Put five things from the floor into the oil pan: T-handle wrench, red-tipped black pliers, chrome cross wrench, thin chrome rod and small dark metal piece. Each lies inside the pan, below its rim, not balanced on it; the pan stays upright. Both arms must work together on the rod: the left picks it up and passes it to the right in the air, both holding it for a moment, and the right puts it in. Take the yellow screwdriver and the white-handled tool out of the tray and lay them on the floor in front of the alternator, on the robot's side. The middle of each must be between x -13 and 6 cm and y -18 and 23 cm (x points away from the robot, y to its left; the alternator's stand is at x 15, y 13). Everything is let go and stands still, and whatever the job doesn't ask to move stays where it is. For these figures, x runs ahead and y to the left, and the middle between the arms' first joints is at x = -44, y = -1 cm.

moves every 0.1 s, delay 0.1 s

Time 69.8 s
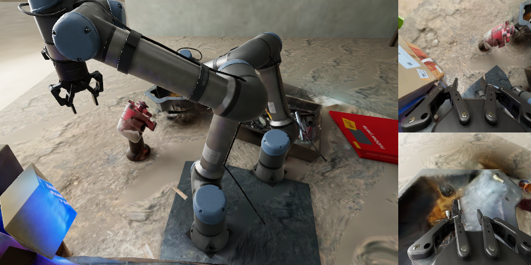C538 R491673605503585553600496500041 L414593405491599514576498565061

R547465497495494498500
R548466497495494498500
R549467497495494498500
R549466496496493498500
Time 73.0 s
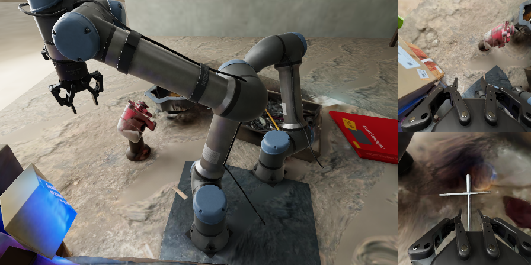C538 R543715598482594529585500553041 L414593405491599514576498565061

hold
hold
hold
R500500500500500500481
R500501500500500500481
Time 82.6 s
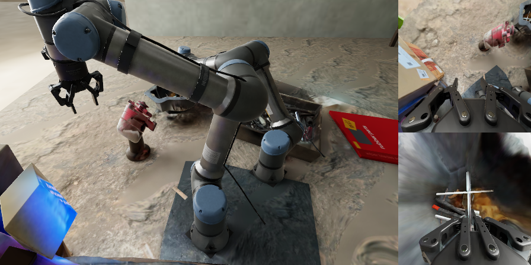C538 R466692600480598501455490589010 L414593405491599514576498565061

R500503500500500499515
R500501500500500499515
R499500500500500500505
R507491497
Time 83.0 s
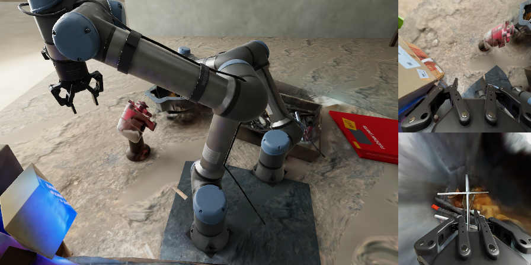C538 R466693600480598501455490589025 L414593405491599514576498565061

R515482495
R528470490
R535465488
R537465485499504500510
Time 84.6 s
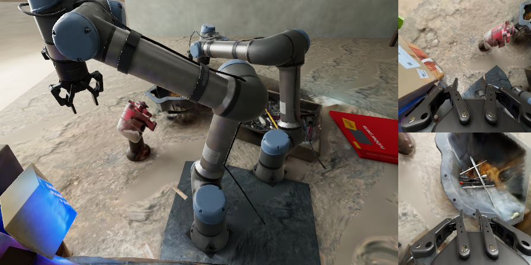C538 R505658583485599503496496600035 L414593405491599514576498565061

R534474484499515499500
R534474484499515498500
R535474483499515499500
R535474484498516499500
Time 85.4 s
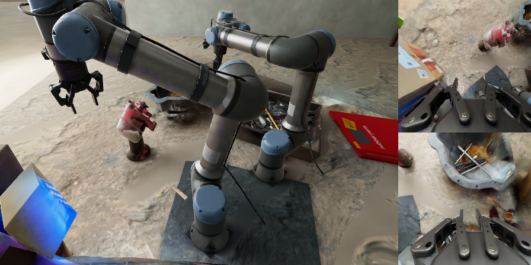C538 R528640572489599504530500595035 L414593405491599514576498565061

hold
hold
R509507503500504500500
R536523508499514499500
R575547512498529498500
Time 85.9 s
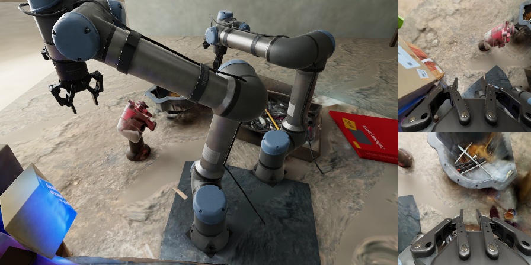C538 R531643573489599504535500594035 L414593405491599514576498565061

R611566508496543497500
R634579496496552497500
R592553492497535498500
R593554479497536498500
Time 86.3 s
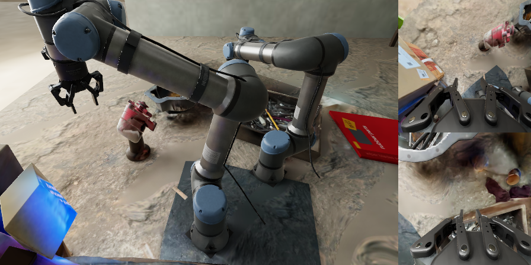C538 R567665574494600504575502567035 L414593405491599514576498565061

R595556466497539498500
R586551467497535498500
R569541463498529498500
R557536463498525498500
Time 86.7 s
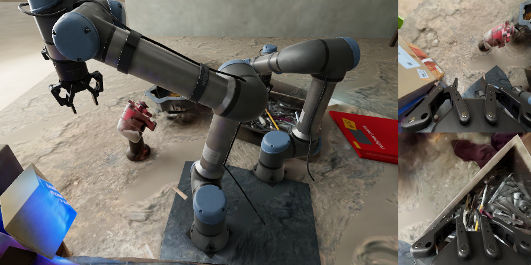C538 R598683564498600502596501529035 L414593405491599514576498565061

R558537460498527498500
R525516482499512499500
R506503495500503500500
hold
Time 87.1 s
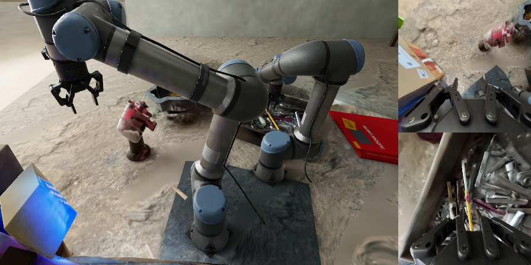C538 R612692554500600500600500507035 L414593405491599514576498565061

hold
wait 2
R500506501500496500500
R499512502500491500500
R499516503500488500500
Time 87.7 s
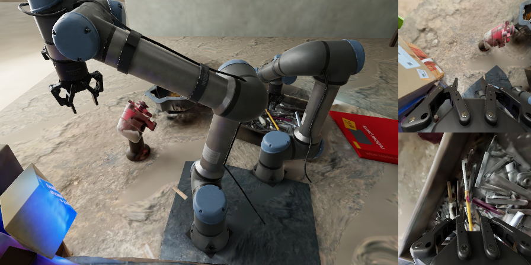C538 R612693554500600500600500509035 L414593405491599514576498565061

R499516502499492500500
R499516501499497500500
R500515500
R500516499
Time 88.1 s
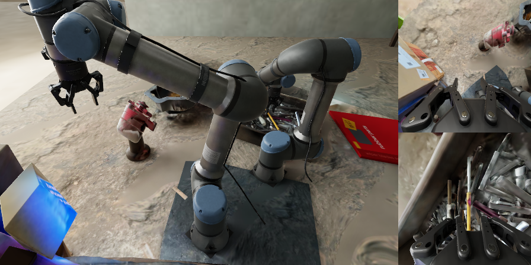C538 R612698555500600500598500518035 L414593405491599514576498565061

R500516500
R500516499
R500511500
R500507499
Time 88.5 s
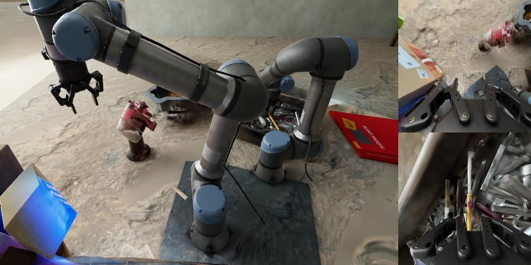C538 R612703555500600500598500518035 L414593405491599514576498565061

R500504500500500500486
R500503499500500500486
R500502500500500500482
R500501500500500500495
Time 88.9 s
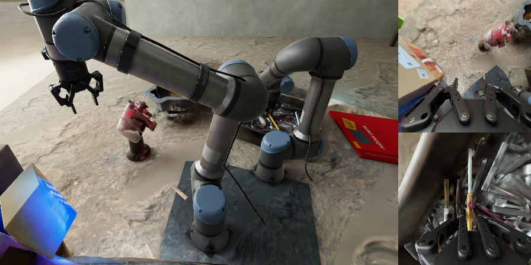C538 R612705555500600500598500518021 L414593405491599514576498565061

R500500500500500500488
R500500500500500500492
R500500500500500500493
R500500500500500500495
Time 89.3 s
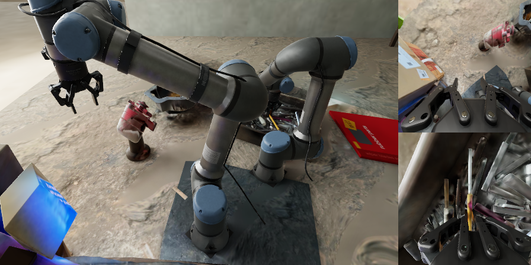C538 R612705555500600500598500518013 L414593405491599514576498565061

R500500500500500500495
R500500500500500500495
R497489492
R494478485
R484465475
R477462471
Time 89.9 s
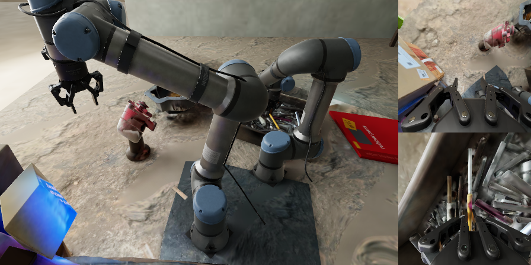C538 R611700552500600500598500518013 L414593405491599514576498565061

R471462470499495500490
R472466473499490500490
R471469475498485500490
R471468476499484500490
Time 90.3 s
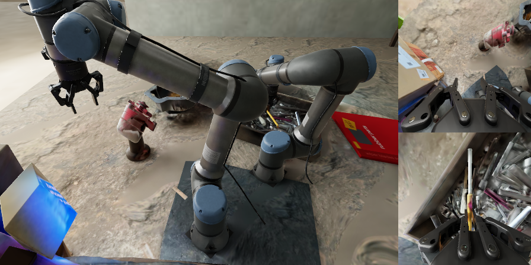C538 R602687541500600499597500525013 L414593405491599514576498565061

R468468475498483500490
R467467475498482500490
R464466474498481499490
R464465473498481499490
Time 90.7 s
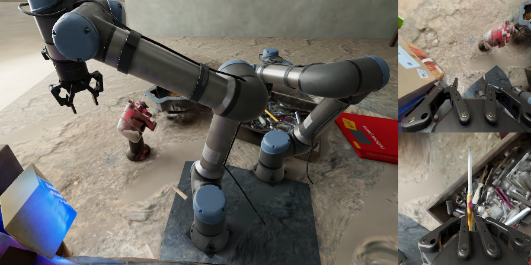C538 R590676532501600496589501545013 L414593405491599514576498565061

R461464471498480499490
R460463471498480499490
R473476481499486499490
R488489492500494500490
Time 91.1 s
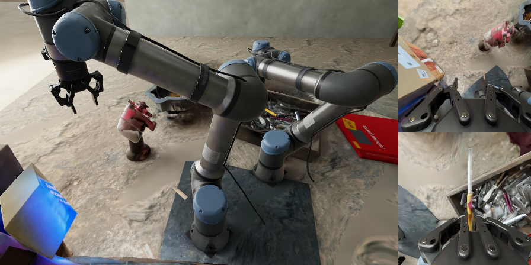C538 R577664522503600494576501565013 L414593405491599514576498565061

hold
hold
hold
hold
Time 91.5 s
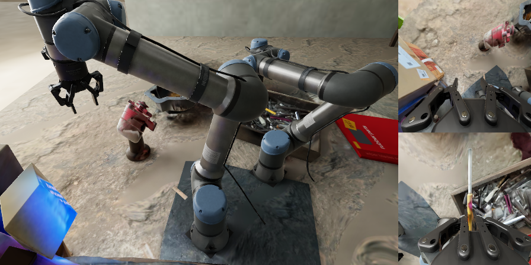C538 R575662521503600494574501567013 L414593405491599514576498565061

R494502502
R476509508500497499490
R448518513499493499490
R420530514499488499490
R398539507499486499490
R381548494499484498490
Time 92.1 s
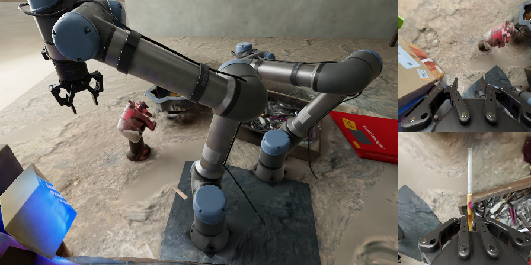C538 R555669525505600494568501574013 L414593405491599514576498565061

R375557476498483498490
R376563458499482498490
R387565443499483498490
R403563433500484498490
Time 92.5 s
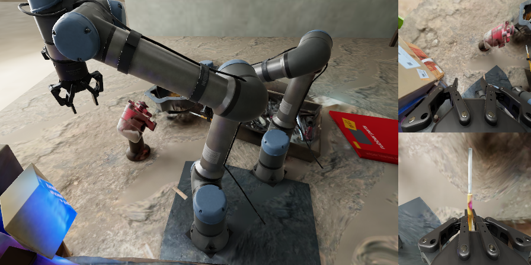C538 R507693513509599494548501588013 L414593405491599514576498565061

R424556433500487498490
R445545442500489499490
R469530461500494498490
R485513482500497499490
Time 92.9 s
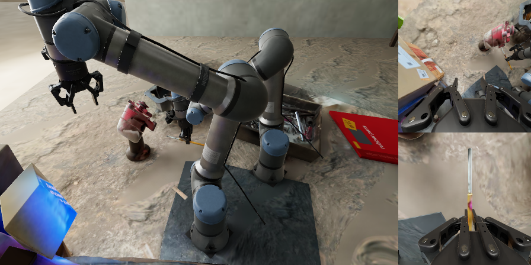C538 R486709494511599495536500593013 L414593405491599514576498565061

R496503495
hold
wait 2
R499506500
R499512500
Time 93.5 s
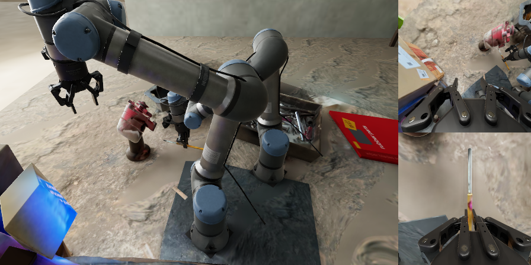C538 R484711491512599496535500594013 L414593405491599514576498565061

R499517500
R500511500
R500507500
R501505500
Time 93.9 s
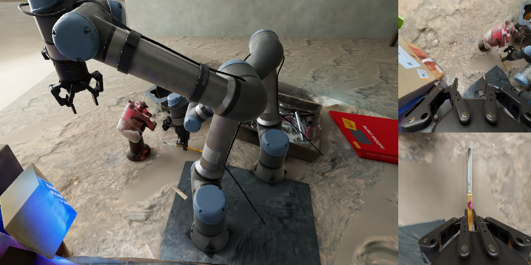C538 R483715491512599496535500594013 L414593405491599514576498565061

R501504500500500500516
R501502500500500500516
R500500500500500500516
R500500500500500500506
